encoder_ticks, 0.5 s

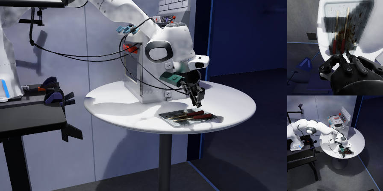R joints -29 61 0 -73 20 151 -42, 717 -380 57, 35 0 -94, 5 100 1, 25. Camera 134 -1094 367, 41 86 -29, 90 -43 0
1720,2742,2044,1216,2281,3771,1573,25

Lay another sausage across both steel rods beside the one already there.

1726,2742,2041,1212,2284,3783,1569,25
